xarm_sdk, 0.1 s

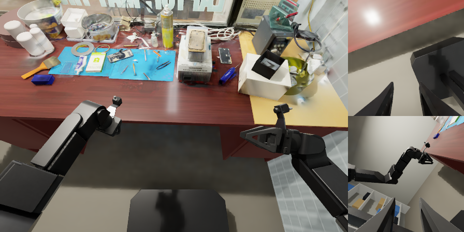R 392 -187 211, 11 99 6, 50 0 -87, 35. L 480 271 50, 9 -4 -100, -37 -93 1, 37. Base. Camera 218 24 630, 49 0 -87, 1 -100 0
right.set_servo_cartesian([391.7, -187.1, 211.2, -86.1, -29.6, -8.1])
right.set_gripper_position(298)
left.set_servo_cartesian([480.3, 270.6, 50.0, 179.5, -5.7, -21.6])
left.set_gripper_position(315)
base.move(0.0, 0.0, 0.0)

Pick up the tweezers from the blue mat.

right.set_servo_cartesian([391.6, -186.8, 211.1, -85.9, -29.6, -8.3])
left.set_servo_cartesian([480.3, 270.6, 50.0, 179.4, -5.7, -21.6])
left.set_gripper_position(312)
base.move(9.9, 0.6, 0.0)
